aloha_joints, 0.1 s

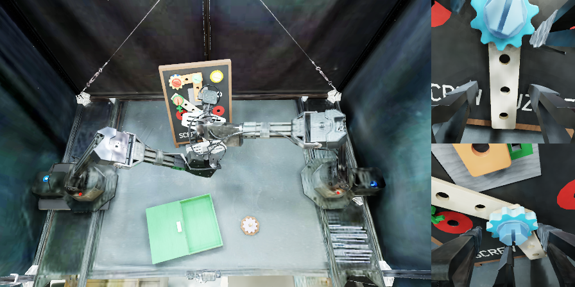R joints -11 24 -8 -47 61 107, 226 33 152, 69 18 -71, -1 -97 -26, 59. L joints 1 38 -2 65 80 48, 208 20 86, 89 12 -43, 18 -98 11, 54. Camera -286 -20 962, 44 -1 -90, -1 -100 0
[0.020, 0.666, -0.039, 1.137, 1.403, 0.838, 0.91, -0.187, 0.417, -0.140, -0.829, 1.063, 1.861, 0.99]

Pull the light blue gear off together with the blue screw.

[0.032, 0.683, -0.036, 1.147, 1.393, 0.827, 0.91, -0.193, 0.417, -0.143, -0.828, 1.064, 1.861, 1.00]
